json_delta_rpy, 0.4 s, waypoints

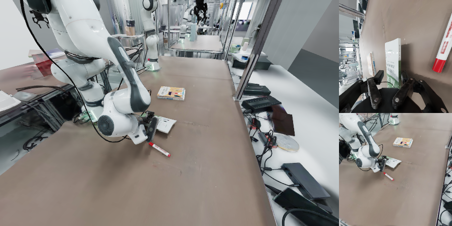R 415 -33 59, 12 74 -66, -10 -65 -75, 55. Camera 649 -514 580, -20 74 -64, 96 27 0

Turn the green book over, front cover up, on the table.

{"arm": {"position": {"x": -6.3, "y": -20.9, "z": -17.0}, "rotation": {"roll": -3.0, "pitch": 0.9, "yaw": 1.0}, "grip": 0.85}}
